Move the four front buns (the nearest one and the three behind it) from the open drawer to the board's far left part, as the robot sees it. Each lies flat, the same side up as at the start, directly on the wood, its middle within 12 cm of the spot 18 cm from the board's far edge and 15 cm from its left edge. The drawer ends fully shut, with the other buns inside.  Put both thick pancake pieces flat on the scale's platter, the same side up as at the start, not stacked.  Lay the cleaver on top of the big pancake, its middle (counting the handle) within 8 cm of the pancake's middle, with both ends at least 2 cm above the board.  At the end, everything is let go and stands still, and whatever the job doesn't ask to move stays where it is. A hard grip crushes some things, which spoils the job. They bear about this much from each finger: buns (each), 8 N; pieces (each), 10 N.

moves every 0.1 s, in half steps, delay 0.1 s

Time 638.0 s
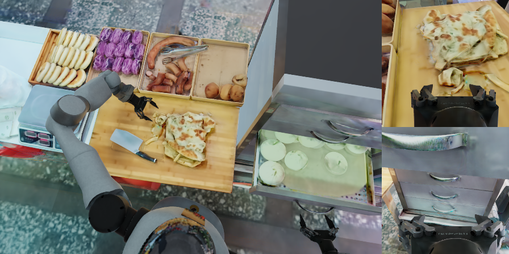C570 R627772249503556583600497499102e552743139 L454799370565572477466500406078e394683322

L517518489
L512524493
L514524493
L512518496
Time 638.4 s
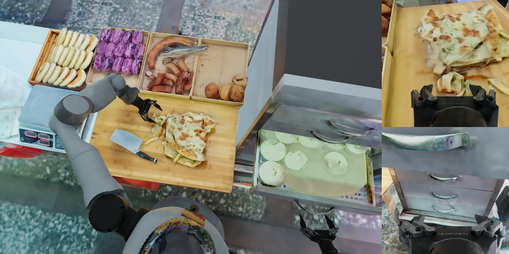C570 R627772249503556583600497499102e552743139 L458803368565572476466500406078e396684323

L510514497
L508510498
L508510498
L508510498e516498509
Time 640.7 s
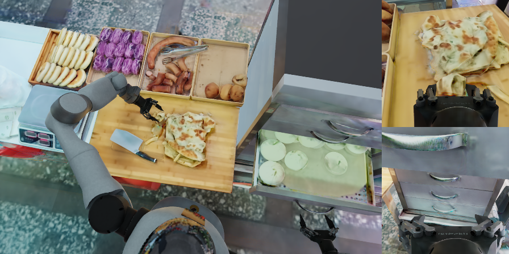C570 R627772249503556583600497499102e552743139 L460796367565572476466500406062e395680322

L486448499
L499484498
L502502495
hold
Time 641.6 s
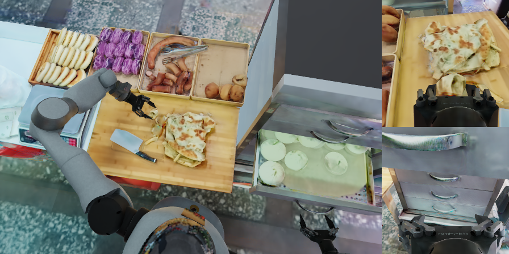C570 R627772249503556583600497499102e552743139 L451787366567572480472500404062e384676313

L435490496500474500500
L435488496502476499500
L436486498502474499500
L436488498501474497500
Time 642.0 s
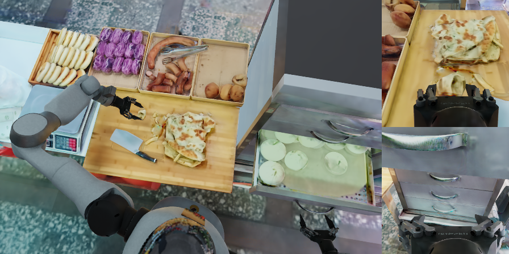C570 R627772249503556583600497499102e552743139 L437785366569573493490500400062e371679299

L436488495501474497500
L435484501501474497500
L439482500501474497500
L438482503502474499500
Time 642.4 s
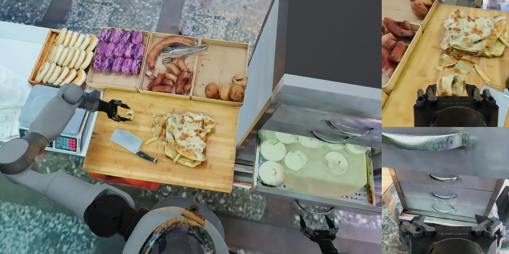C570 R627772249503556583600497499102e552743139 L423784365569572506509499400062e362689282

L437484501502472499500
L433484502502472499500
L431486498502472499500
L431488498502472499500
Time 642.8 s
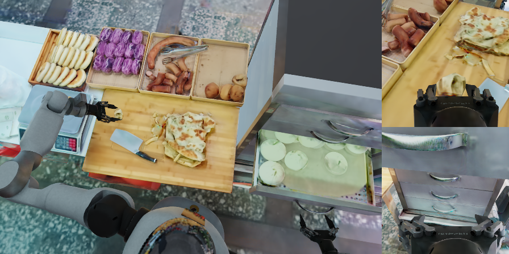C570 R627772249503556583600497499102e552743139 L409781365566572520529500404062e358698267

L431488498502474499500
L430488501502474499500
L428488502500472500500
L427488498500470500500
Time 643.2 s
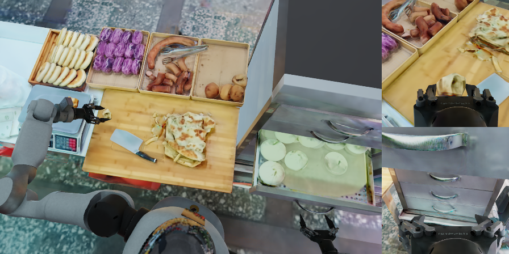C570 R627772249503556583600497499102e552743139 L396779364561572533547500412062e357702256

L427488498500472500500
L427490498500472500500
L424488502503472501500
L424490497502472499500
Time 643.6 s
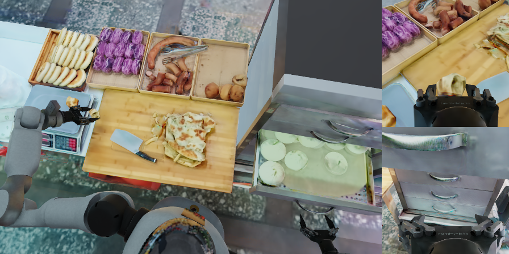C570 R627772249503556583600497499102e552743139 L381777364554572544564500423062e357704248

L426490496500472500500
L425488499500472500500
L427486498500474500500
L427488498500474500500
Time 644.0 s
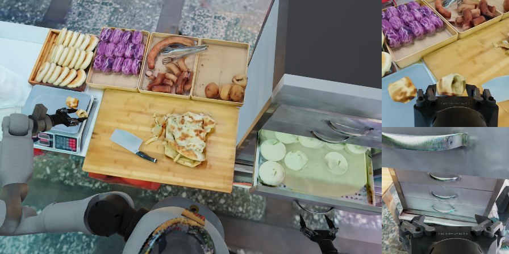C570 R627772249503556583600497499102e552743139 L366776364544572554577500437062e358705241

L424490497502474499500
L426490496502474499500
L426502496500474500500
L434508499500478500500
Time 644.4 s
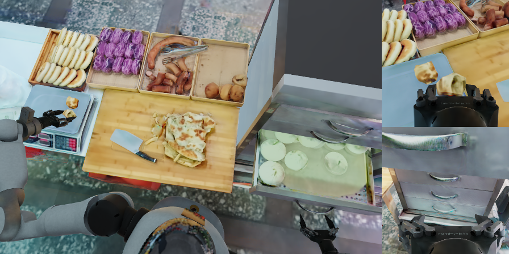C570 R627772249503556583600497499102e552743139 L352774363534572561587500451062e358706238

L456508498500486500500
L477522499500492500500
L489532501
L491532500
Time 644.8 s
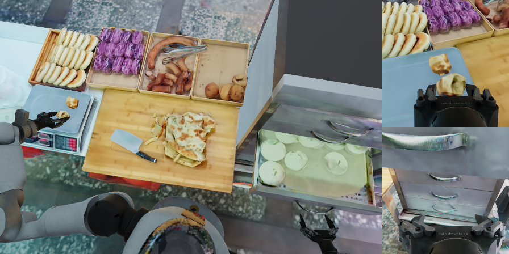C570 R627772249503556583600497499102e552743139 L344778363528572563591500459062e358707237

L492524502
L496518505
L497514504
L496512502
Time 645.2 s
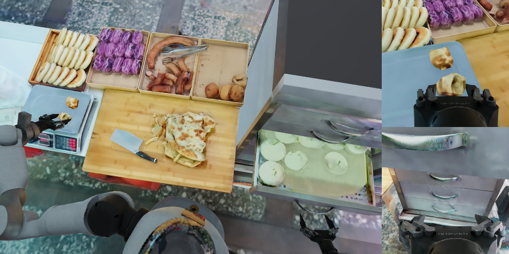C570 R627772249503556583600497499102e552743139 L343783363528572563591500459062e359708239

L495510503
L496510505
L497510504502498499500
L497508504
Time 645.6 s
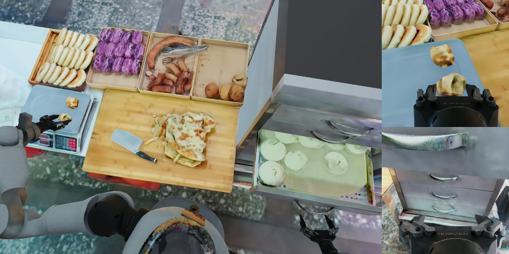C570 R627772249503556583600497499102e552743139 L343785363528572563591500460062e359709239

L498504501
hold
hold
hold
L499498503500500500521
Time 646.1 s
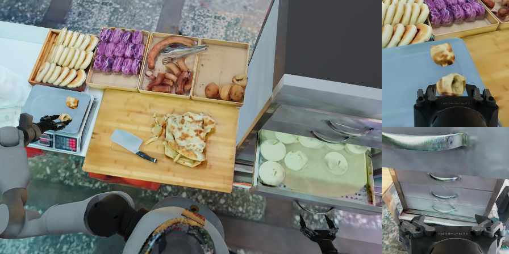C570 R627772249503556583600497499102e552743139 L343786363528572564592500460062e359709239

L498500501500500500521
L500500500500500500516
hold
hold
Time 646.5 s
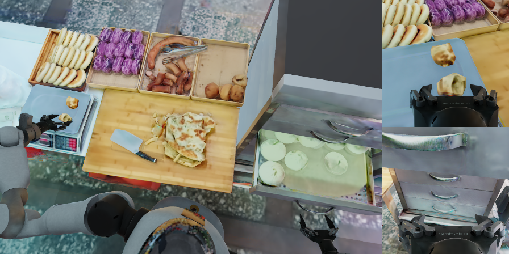C570 R627772249503556583600497499102e552743139 L342786364528572564592500460082e359709239

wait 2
L504458491500502500500
L509416482500506500500
L532426479499520503500
L557462475497530504500
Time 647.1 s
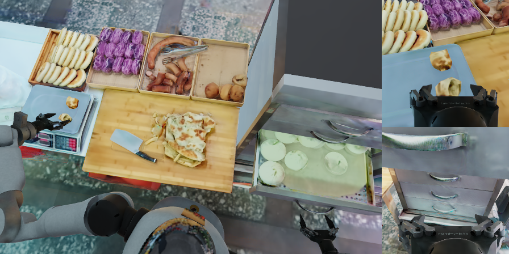C570 R627772249503556583600497499102e552743139 L344776361530572562590500457082e358705237

L566490472497534504500
L569496472497534504500
L568502471497536504500
L569502472497536504500
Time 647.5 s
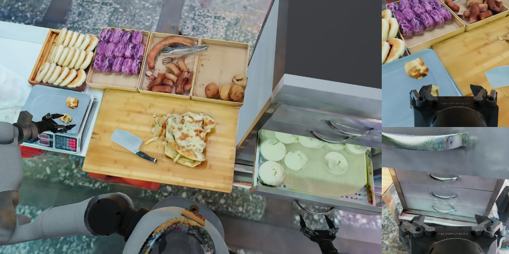C570 R627772249503556583600497499102e552743139 L357774354542574553578500437082e357700236

L569504472497536504500
L570504470497536504500
L570506470497536504500
L570510470497536504500
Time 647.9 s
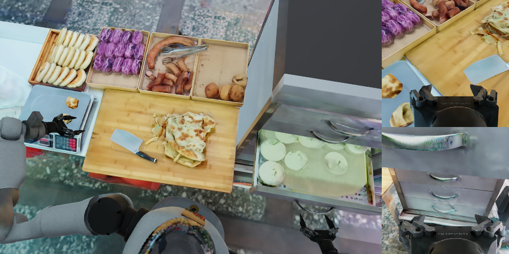C570 R627772249503556583600497499102e552743139 L370774348552575540559501420082e356697238

L570512470497536504500
L568514471497536504500e495470521
L568516471498536505470e494466523
L567518469498534505470
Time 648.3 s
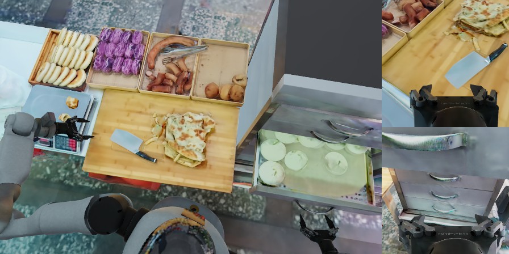C570 R627772249503556583600497499102e552743139 L382776343558577527540501408082e355694241

L567522469497534504478
L567522469497534504494
L566524470500534504500
L565526468499534503500
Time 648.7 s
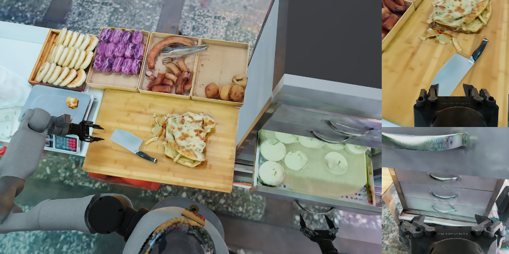C570 R627772249503556583600497499102e552743139 L396780336560579510515501401052e355690247

L566528470499534503500e500486538
L564530471500534504500
L563530469500534504500
L564530471499534503500
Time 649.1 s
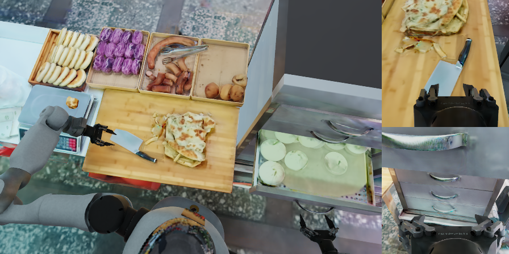C570 R627772249503556583600497499102e552743139 L409786331559581496491502400052e355688254

L564530471500534504500
L561530470500534504500
L539518479499520503500
L532518483499516503500
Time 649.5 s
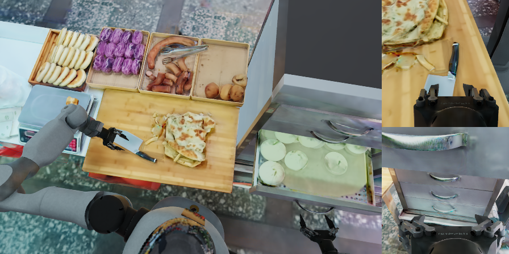C570 R627772249503556583600497499102e552743139 L420792325555582483469501405052e356687263

L532522483499516503500
L540520481498518501500
L519514488498510501500
L513516491501506502500e502508508
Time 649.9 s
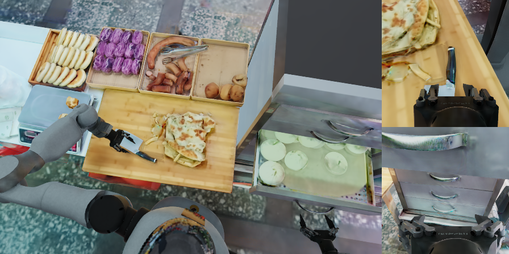C570 R627772249503556583600497499102e552743139 L426795323552582477460500408052e357686269

L511518492e501508506
L514516493
L509514495
L508512494498502501500
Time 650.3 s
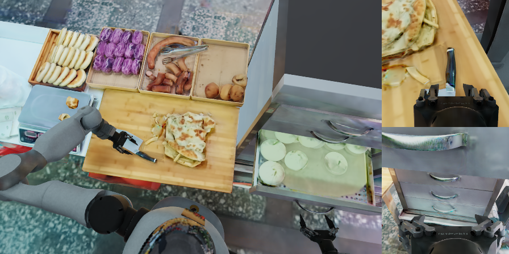C570 R627772249503556583600497499102e552743139 L429798321551583477458501409052e358687271

L506512494
L507510496
L504510495500502500500
L507510496
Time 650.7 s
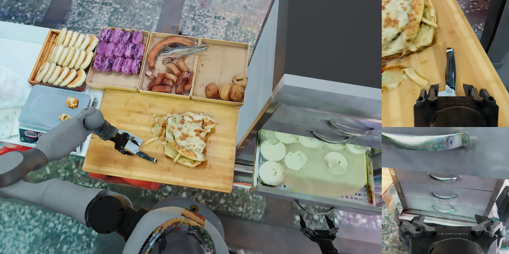C570 R627772249503556583600497499102e552743139 L430800321551583476458500409052e358687273

L503506496
L499504498
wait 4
L509512495
L519522490
